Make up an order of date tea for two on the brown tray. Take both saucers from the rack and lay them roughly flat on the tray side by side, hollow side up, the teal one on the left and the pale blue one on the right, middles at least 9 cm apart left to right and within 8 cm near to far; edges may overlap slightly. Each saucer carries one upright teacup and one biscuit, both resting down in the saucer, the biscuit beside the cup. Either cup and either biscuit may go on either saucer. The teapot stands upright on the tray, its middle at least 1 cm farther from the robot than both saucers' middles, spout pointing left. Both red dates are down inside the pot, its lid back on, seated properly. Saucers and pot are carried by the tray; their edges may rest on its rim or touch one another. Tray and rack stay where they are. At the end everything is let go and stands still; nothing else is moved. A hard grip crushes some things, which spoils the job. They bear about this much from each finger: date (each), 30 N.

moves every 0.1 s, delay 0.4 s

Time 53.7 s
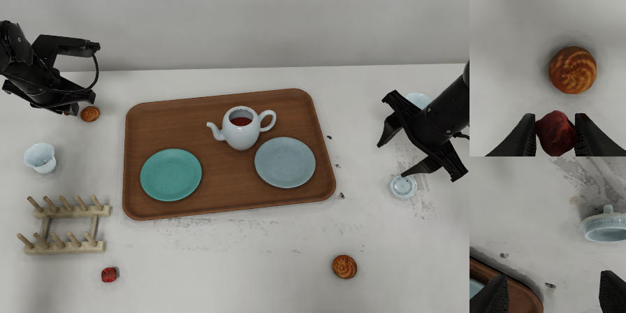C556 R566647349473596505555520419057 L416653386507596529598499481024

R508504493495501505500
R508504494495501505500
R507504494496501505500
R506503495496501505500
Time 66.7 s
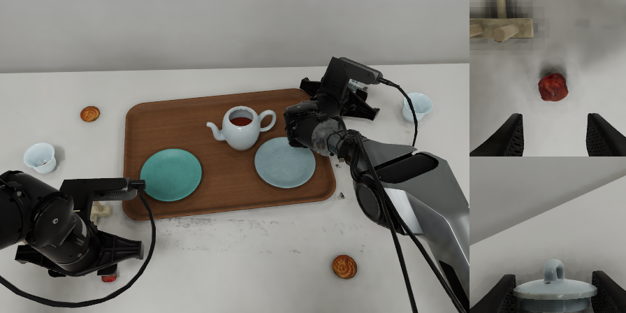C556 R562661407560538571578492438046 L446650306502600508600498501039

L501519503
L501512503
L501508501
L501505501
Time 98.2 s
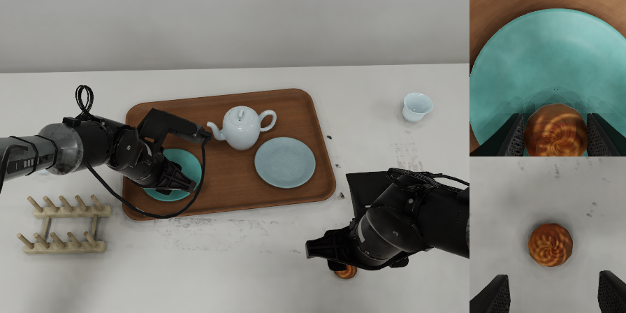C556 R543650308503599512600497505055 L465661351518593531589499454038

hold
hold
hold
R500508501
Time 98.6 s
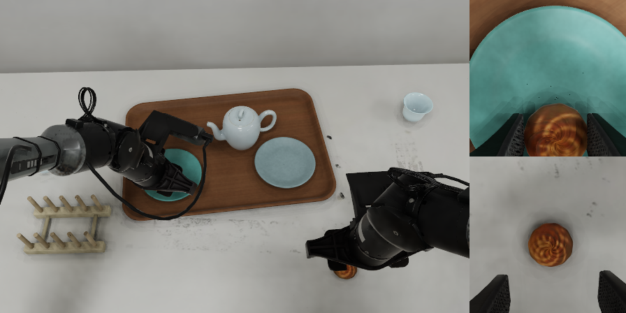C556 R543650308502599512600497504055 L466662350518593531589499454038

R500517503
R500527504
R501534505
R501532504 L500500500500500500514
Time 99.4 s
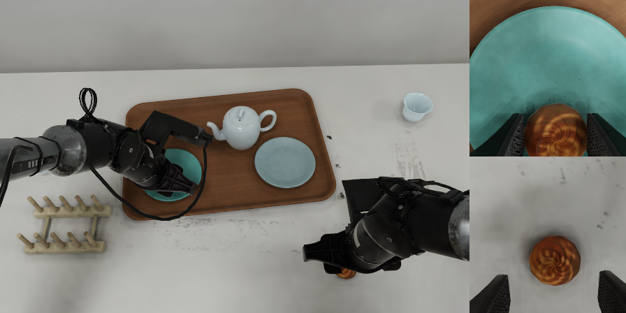C556 R542658309501599513600498505055 L466662350518593531589499454041

R502508500 L488458494500500500527
R502505499 L476467498499499501514
R502505499 L464477502498499501500
R502505498 L458484505497498501500
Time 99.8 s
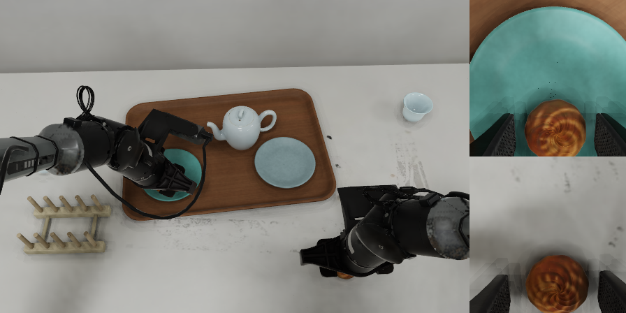C556 R542664310501599513600499505055 L466659350518593531589499454055

R502504498 L458486506497498500500
R502503499499500499494 L459486507498498500500
R501502499499500500494 L459486506498498500500
R501502499499500500489 L459486506498498500500
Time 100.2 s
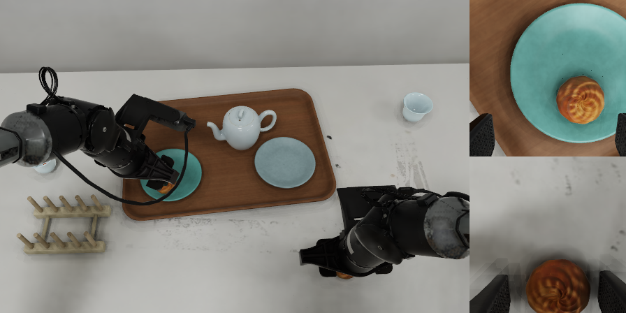C556 R542665311501599513600499505055 L457651350516594530589500455075

R500502499499500500489 L459485506498498500500
R499501499499500500489 L460486506498498500500
R499501499499500500489 L460486506498498500500
R499495498499499500489 L460487506498498500500
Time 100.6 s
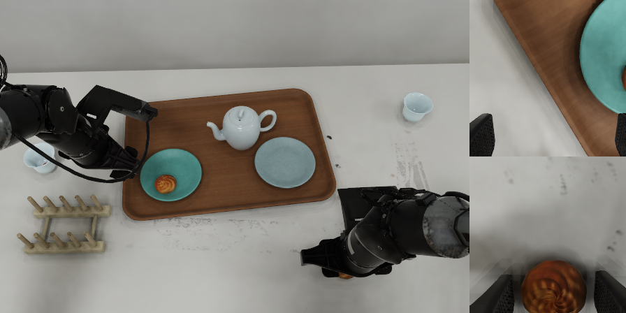C556 R543665311502599513600498504048 L443649352513595527591499458075

R499489498499499500494 L459489505497498500500
R499481499500500500494 L462492504497499500500
R499475500501500500494 L468494503497499500500
R498474503501500501505 L474494502
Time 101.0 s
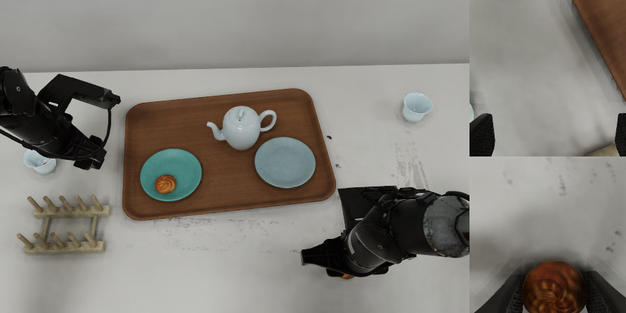C556 R543665311501599513600498505039 L429645355511596525592500460075

R498480503 L485496501
R497484503 L488496501498500499500
R497485503 L489496501
R498486504 L489496501
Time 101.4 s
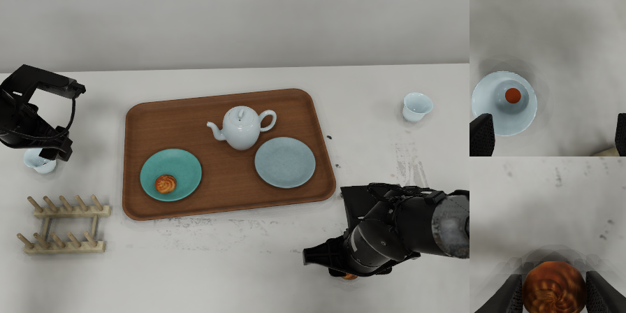C556 R543662310502599511600498504039 L416643357509597524593500463075

R498486504 L490496500498499499500
R498487504 L492496500
R497487504 L493496500
R497488504 L492496500
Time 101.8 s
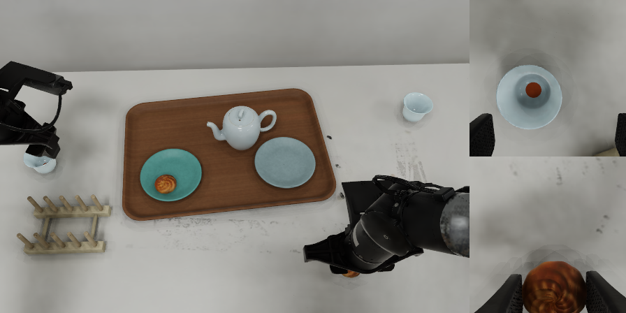C556 R543659309501599511600498504039 L411643358509597522593500463075

R498488504 L491497500
R498489504 L494497499
R498490503 L498497499
R498490504 L501497499
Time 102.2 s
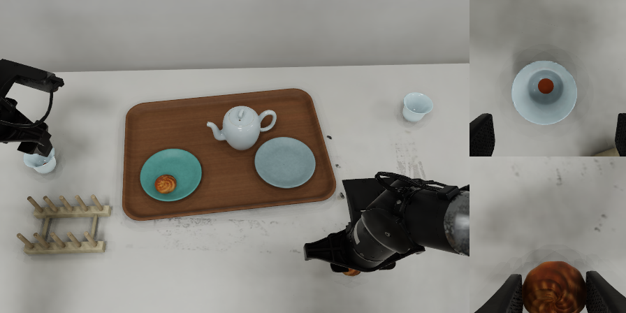C556 R543658310501599511600498505039 L408642358508597521593500464075

R497491504 L501497499
R498491504 L501497499
R498491504 L501497500
R498493503 L501498500
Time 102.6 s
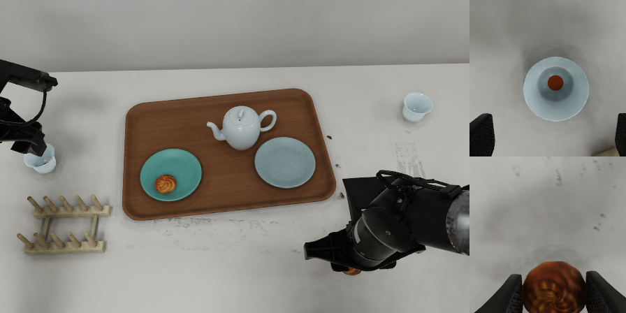C556 R543657310501599511600498505039 L406642358508597521593500464075

R499496502
R499498500
hold
hold
hold
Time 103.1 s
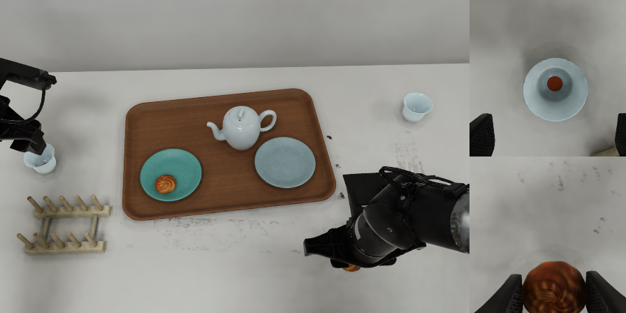C556 R543655310501599512600499505039 L406641358509597521593499464075

hold
L501509502
L502519504
L503529507
L503535508
L504534507
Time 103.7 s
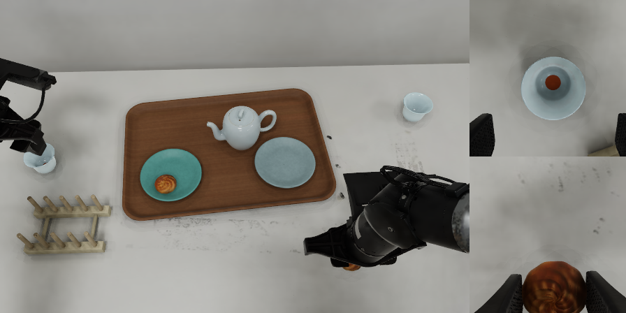C556 R542655311501599512600499505039 L406641358510597521593499464075

L505531507
L504524506
L504519505
R495500511 L503511502
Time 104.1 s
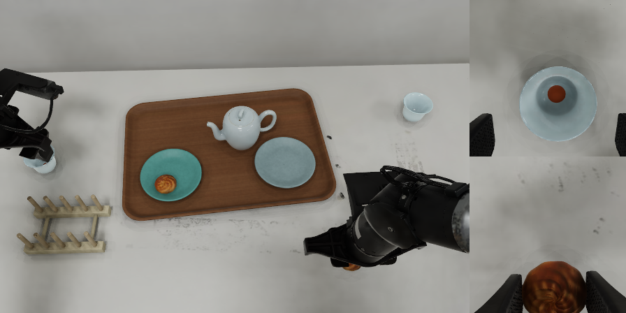C556 R542655311501599512600499505039 L406650360510598520593498464075

R490500521 L503506501
R485502531 L503503500500501500494
R484504535 L503502500500500500494
R485505537 L503502500500500500489
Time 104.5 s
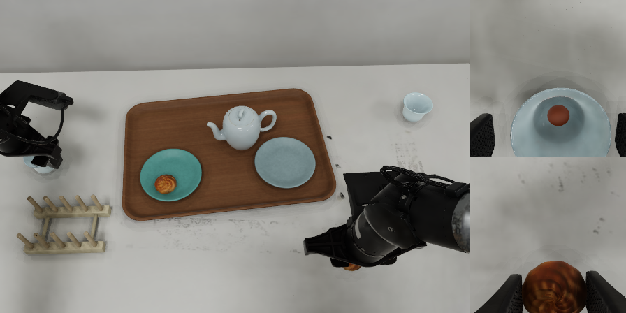C556 R542655311501599512600499505039 L407658361510597520593498464075

R485505537 L503501500500500500489
R485505537499500499500 L502501500500501500489
R485505537 L501501500500500500489
R485506537 L501501500500500500489
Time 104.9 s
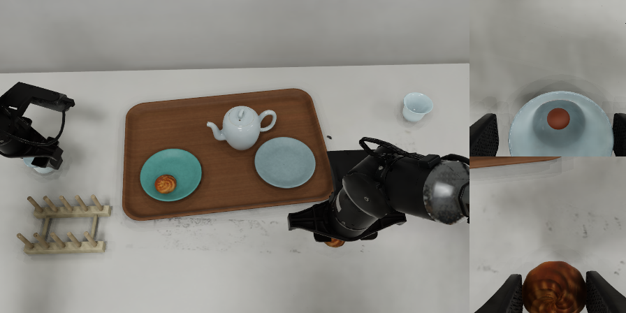C556 R536654321500599514600500504039 L407658361510597520593498464068

R485506537 L500501500500500500489
R485506537 L500495500500500500494
R486506535 L500490500500500500494
R492506523 L500490500500500500494
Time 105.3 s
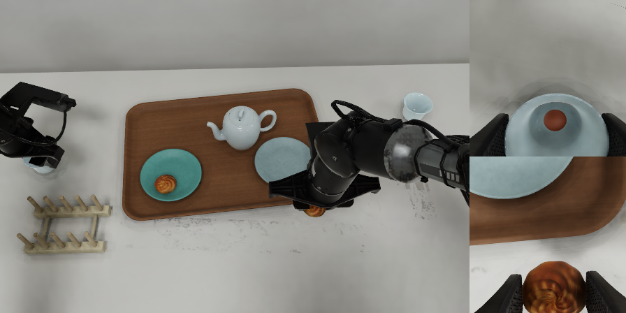C556 R530654335500599514600500504039 L407658362510597520593498464056

R494509519499500499500 L500484499500500500505
R494511518 L500479500
R494511519 L500476501
R496510516 L499477503
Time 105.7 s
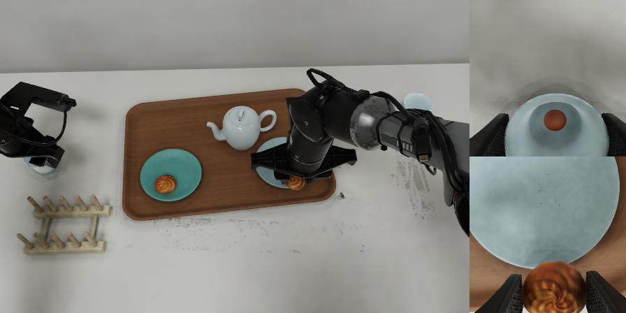C556 R524655347500599514600500504039 L407658362510597520593498464055

R499512510 L498480502
R501514505 L498482502
R502515503 L498484501
R502514503499501499500 L498484501
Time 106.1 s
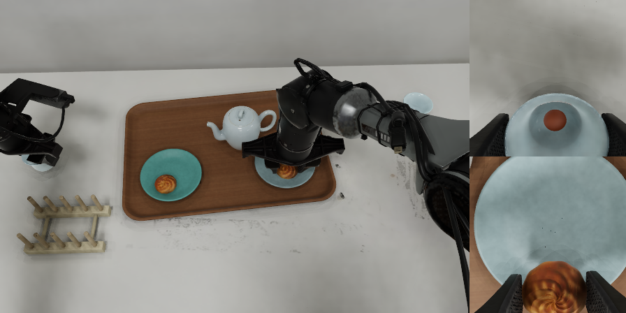C556 R521657353500599514600500504039 L408655361510598519593497464055

R502513503 L497485501
R502513504 L497485502
R502512504 L497485502
R501509505 L497487502
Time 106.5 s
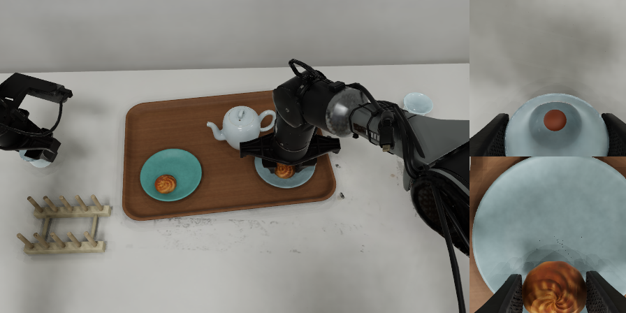C556 R521660354501599513600499504039 L408653361511598519593497464055

R501506505 L497488501
R501505505 L497489501
R501504505 L497489501
R501504505 L497490501
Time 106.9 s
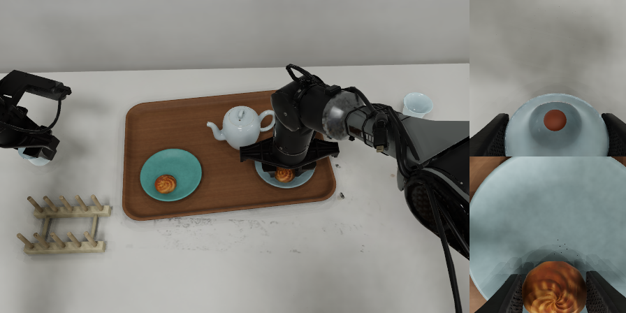C556 R521662354502599511600498504039 L408651361511597519593497464055

R502504504 L497492501
R502502503 L498495501
R502502501 L499498500
hold
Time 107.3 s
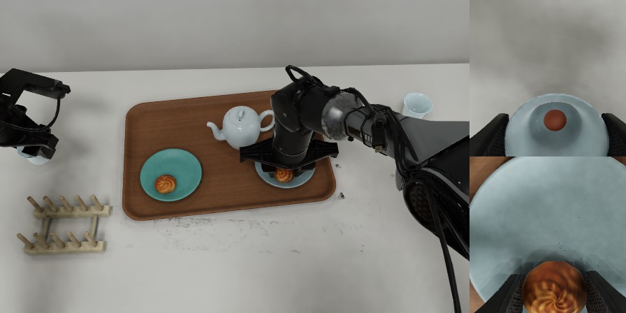C556 R521663354501599511600498504039 L408650361511597520593497464055

hold
hold
hold
hold
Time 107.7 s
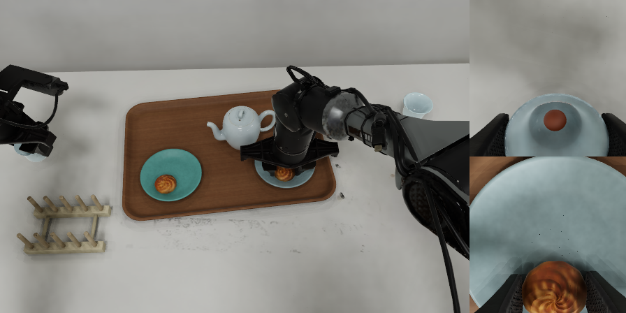C556 R521663355501599512600498503039 L408649361510597520593498464055

R500501499
R500501500500500500514
R500501500500500500511
R500501500500500500505
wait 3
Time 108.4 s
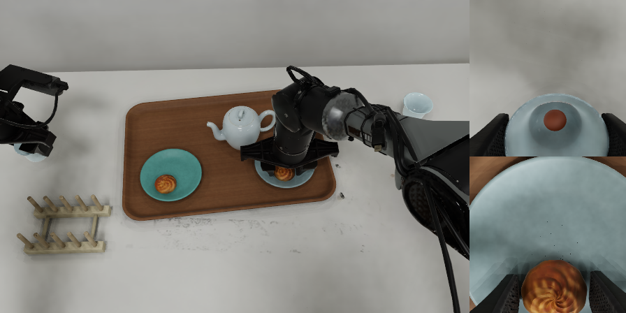C556 R521664355501599512600498503047 L408649361510597520593498464055

R500489498
R500477497
R505465498500500500526 L511500500500502500500
R508456500500500500526 L521500500500505500500
R519462507502500500513 L533500499500507500500
R529472513 L540500499500509500500
R536481515502500500500 L542500499500509500500
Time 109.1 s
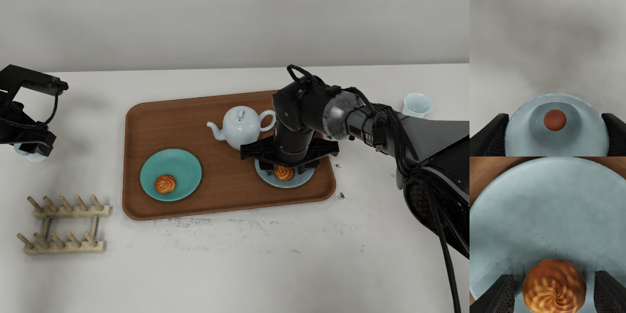C556 R521662355501599513600498503056 L408648362510597520593498464055

R539486515502500500500 L542500500501509500500
R538488515502500501500 L541500500501509500500
R537489515502500501500 L541501500501509500500
R536488517503500501500 L541501499501509500500
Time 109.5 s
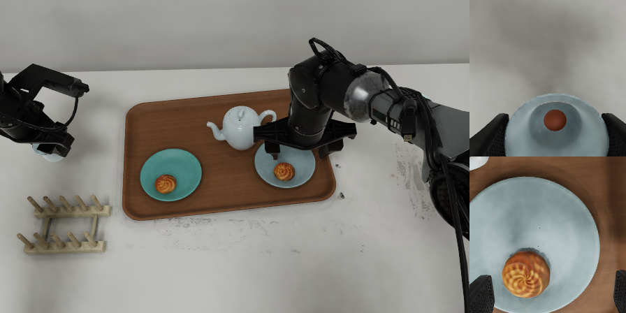C556 R528652358502599514600498502075 L418648361512598519590498456055

R535488517504500501500 L541500500501509500500
R535486518504500501500 L541500500501509500500
R535485520504500502500 L541500501501509500500
R535484521505500502500 L541501502500509500500
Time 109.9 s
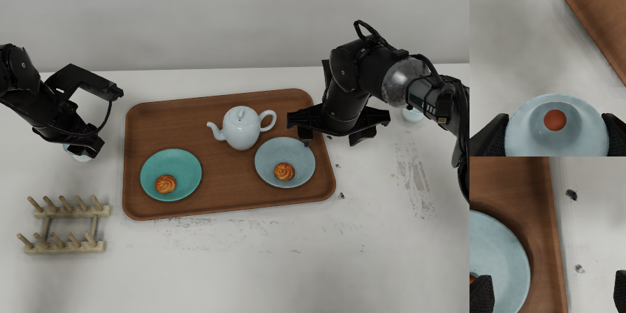C556 R542651363503599515600497500075 L432648361514597518585498447055

R535485521505500501500 L541502501499510501500
R535488520504500501500 L541504499499510501500
R535489520504499501500 L541505497498510501500
R535491519503499501500 L541507497498509500500
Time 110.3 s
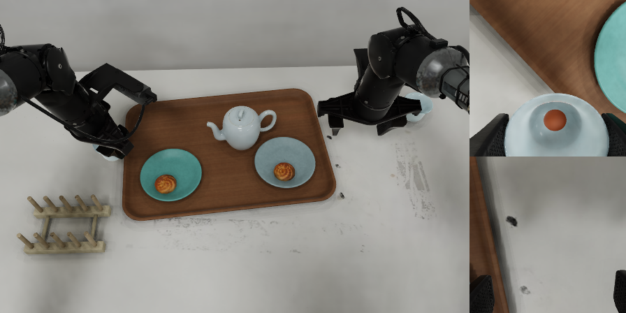C556 R555649369503598517600497498075 L445647360516597518579499438055

R535491518502500501500 L541508498498509500500
R522493511 L527508498499506500500
R519493509 L521512498499505501500
R517494509501499501500 L516516499499504501500
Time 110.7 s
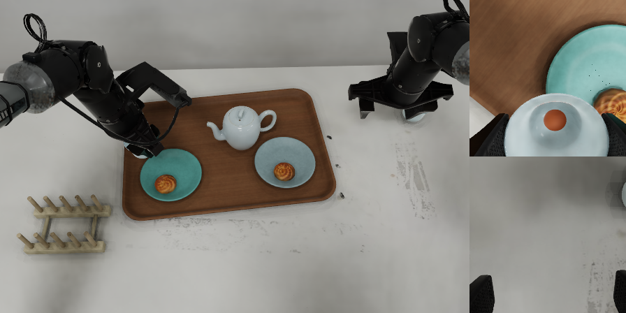C556 R568646376503597522600497497075 L459646361517597516571499430055

R519494510 L516518500499503500500
R513494506 L512514500
R510495505 L508512502
R508495504501499501500 L505512502
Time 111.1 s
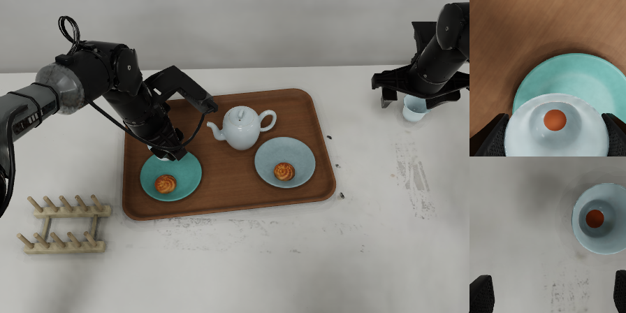C556 R578645380503597524600498496075 L468648360518597514566499425055

R508494505 L504513502
R508494504 L504514501
R506494505 L503514499
R505495504 L503514498
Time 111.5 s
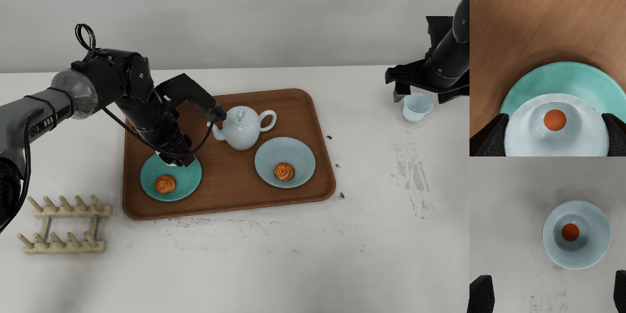C556 R583644383503597525600498495075 L470651360518597513564499424055

R505495503 L503514498
R505495503 L503514498
R503495502 L503512498
R500496501 L504510498
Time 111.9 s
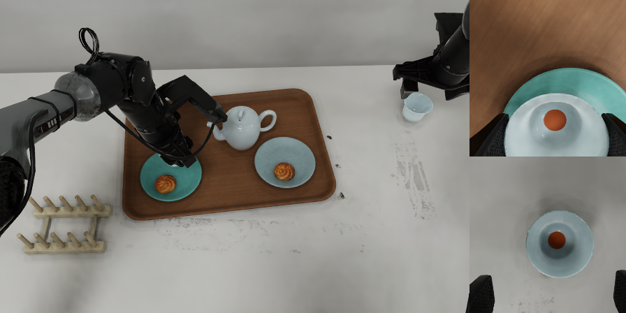C556 R587644384504597526600498495075 L470653360518597514565499424055

R497496500 L504508498
R497496499 L503508498
R497496499 L504507498
R498497500 L504507498
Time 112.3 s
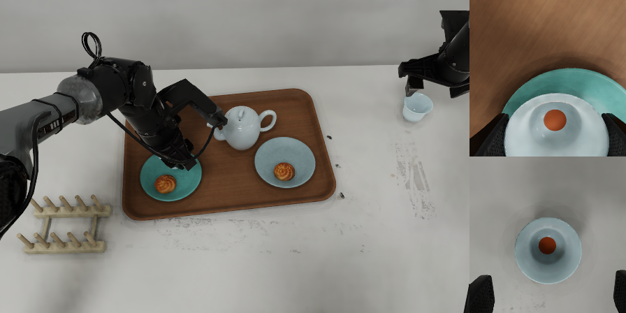C556 R589644385504597526600498495075 L470655360518597514565499424055

R499497500 L503506498
R500497501 L502504499
R500498500 L501502499
hold
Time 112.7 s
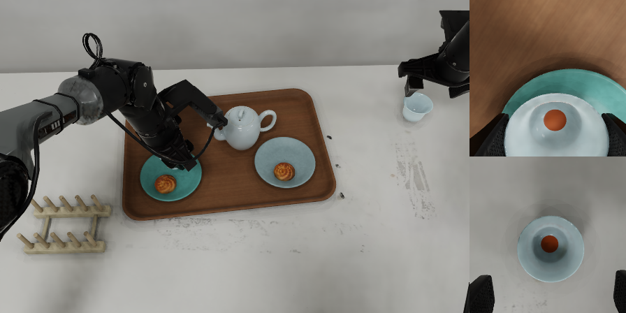C556 R589644385502597525600499496075 L470656360518597514565499424055

hold
hold
R500508503
R500518505501501500500
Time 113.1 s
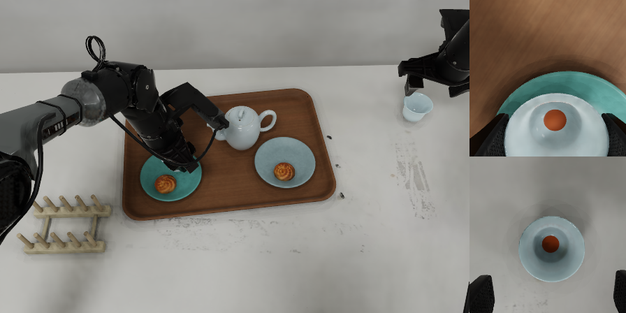C556 R588643385502597525600499496075 L471657360518597514565498424055

R500528509
R500538511
R499540510
R499536509
R499526509
R498519509
R498511508 L500501500500501501518
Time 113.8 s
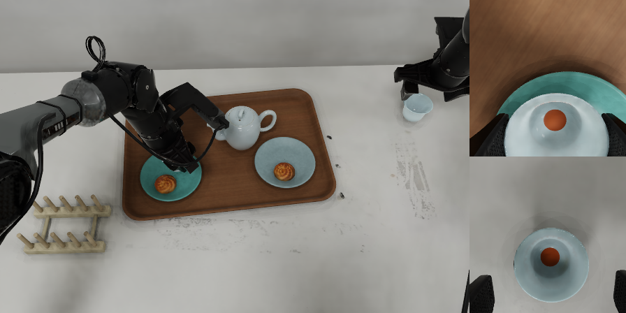C556 R589650387502597526600499496075 L471657360519597514565499424055

R498506506 L500500500500501501518
R498504505 L500500500500500500510
R497503504
R498503504 L499499501
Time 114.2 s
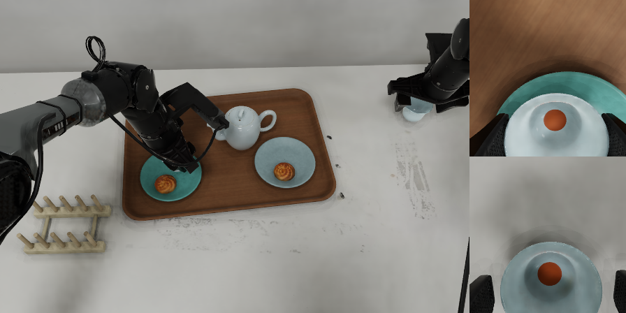C556 R589658388502597525600499496075 L471657360519597514565498424059

R498503504 L499499502
R498503503501500500494 L498488501
R498502502501500500494 L497476500
R499501501500500500489 L494464499
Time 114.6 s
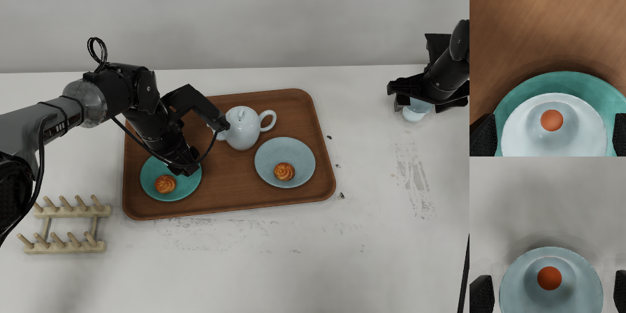C556 R589659389502597525600499496075 L471657359518597513564498423072

R500501500500500500489 L492454500
R500501499500500500489 L481460504501496500500
R500500499500500500489 L469469508501492500500
R500500499500500500489 L460479510500490501500
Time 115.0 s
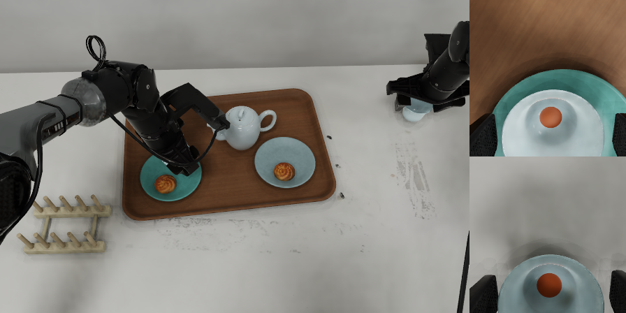C556 R589659390502596526600499496068 L471655359518597513564498423072

R500501498499500500489 L457483512501489501500
R500495498499500500494 L457485512501489501500
R500489498499500500494 L457485512501489500500
R500490498499500500494 L470487509501492500500
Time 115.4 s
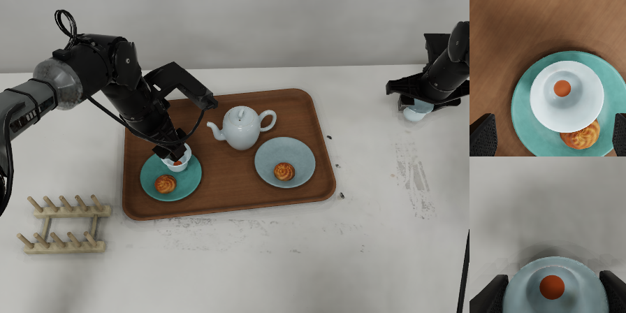C556 R589660390502596527600499496055 L466645360518597513567497426072

R500483499500500500505 L473487508501493500500
R500477500 L475487507501493500500
R500473501 L475487507501493500500
R500476502 L482489506501495500500
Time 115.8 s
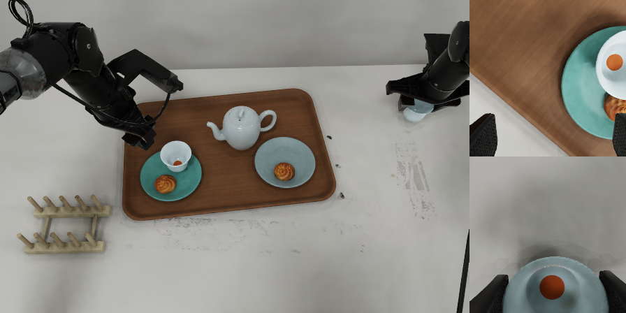C556 R589660390502597526600499496055 L452642364516598515575498434072

R500480501 L484489505501495500500
R500484500 L486490504501496500500
R500485500 L486491504501496500500
R500485501 L487491504501496500500
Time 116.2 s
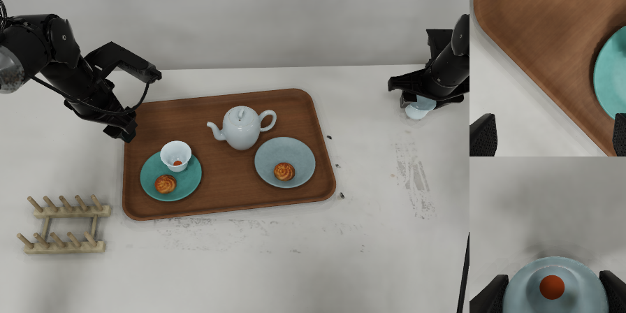C556 R589656389502597525600499495055 L445641366515598516579498439072

R501485501 L488491504501496500500
R501486501 L489492503501496500500
R500486501 L489492503501496500500
R500486501 L490493503500496500500
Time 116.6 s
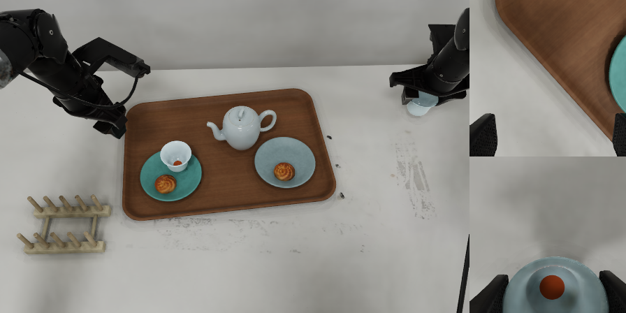C556 R589654389502597525600499495055 L441640367515598517581498441072

R500486501 L492493503
R500487501 L495494502
R500489501 L497496500
R501489501 L498497500
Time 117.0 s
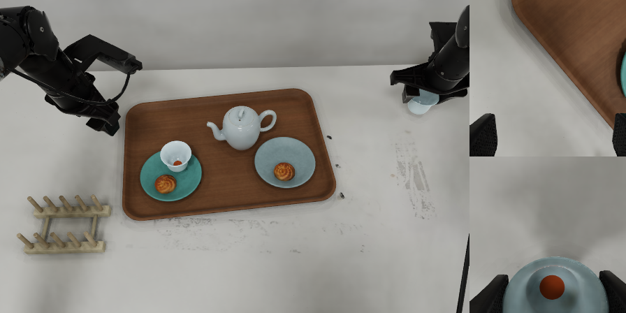C556 R589653389502597525600499495055 L438639368514597517582498443072

R501489501 L497497500
R500491501 L497497500
R500494501 L498498500
L498498501
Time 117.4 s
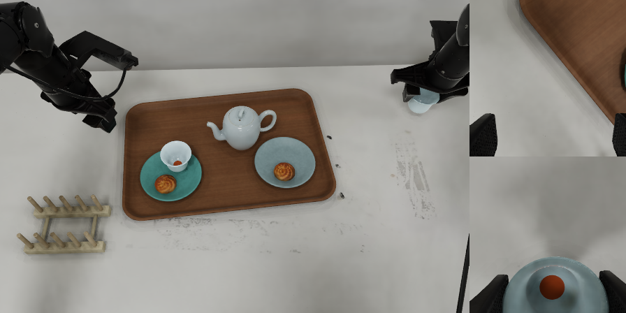C556 R589652389502597525600499495055 L437638368514597518583498444072

hold
hold
hold
hold
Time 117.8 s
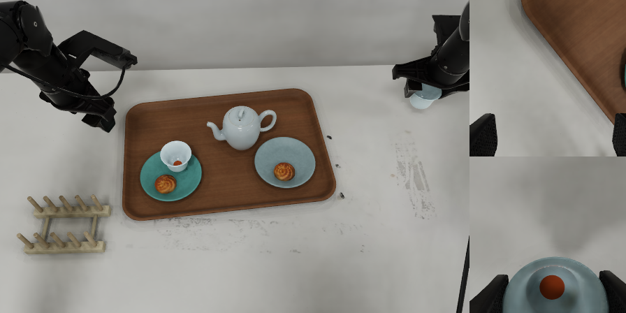C556 R589649390502596526600499495055 L437637368514597517584498445072

R490501496500498500500
R479501492500495500500
R468501489500493500500
R463502489500491500500
R461502489501490500500
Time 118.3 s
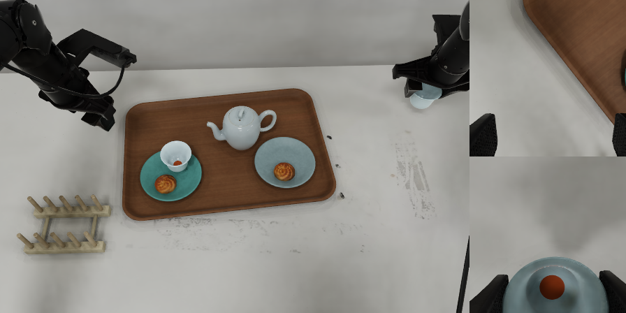C556 R589649390502596526600499496055 L436637368514597518584498446072

R462502488501490500500
R462502488501490500500
R461502488501490500500
R461502488501489500500
